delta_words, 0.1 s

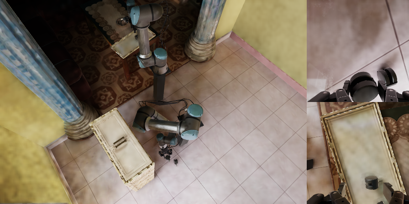R -203 1467 1585, -1 100 -1, -45 0 89, 72. L 146 2081 425, 27 85 -44, 96 -24 13, 54. Camera 2162, 0 89 46, 100 0 0

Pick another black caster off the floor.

R right 0 close 1 L up 4 tipaway 0 close 41
